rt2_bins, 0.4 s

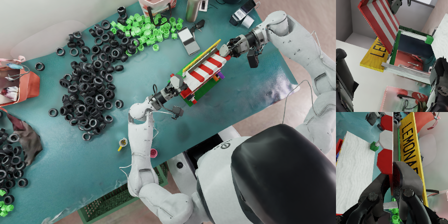R 437 -209 334, 4 97 -23, 71 13 70, 3. L 415 -17 300, 8 -98 18, -23 -19 -95, 100. Camera 296 130 1265, 4 -2 -100, -48 -88 0

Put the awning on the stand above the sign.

0 131 128 128 128 128 128 255 128 128 128 128 128 128 43
